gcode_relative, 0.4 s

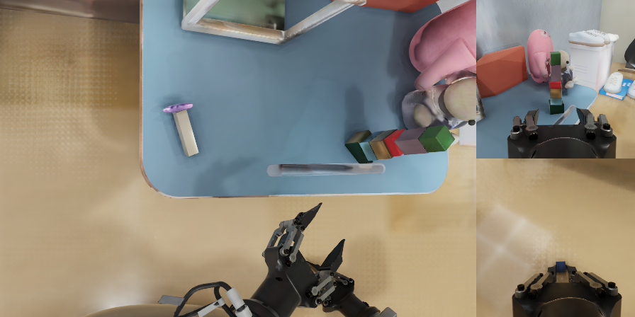R 304 -315 -243, 47 43 -77, 68 -74 0, 15. L 400 -95 161, 66 -66 -34, -71 -71 0, 61. Camera 402 280 716, 11 -38 -92, 14 -91 39

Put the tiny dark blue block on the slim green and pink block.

T1 G91 G1 X1.9 Y1.0 Z24.2 A0.0 B0.0 C0.0 S3.1
T2 G91 G1 X0.0 Y0.0 Z0.0 A0.0 B0.0 C0.0 S62.4
